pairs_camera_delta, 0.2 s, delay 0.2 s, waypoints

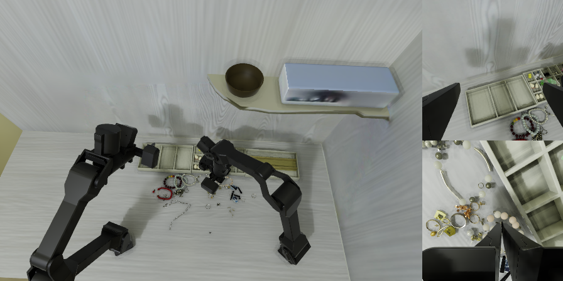R 37 157 1011, 0 50 86, 57 -71 41, 1. L -229 2 785, 24 -35 91, 94 31 -14, 86. Camera 986, 2 -49 -87

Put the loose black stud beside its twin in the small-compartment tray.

R: position x=+1 y=-12 z=-22 rotation rx=+0.0 ry=+0.1 rz=+0.2 grip=-1 | L: position x=+0 y=+0 z=+0 rotation rx=+0.1 ry=+0.2 rz=+0.6
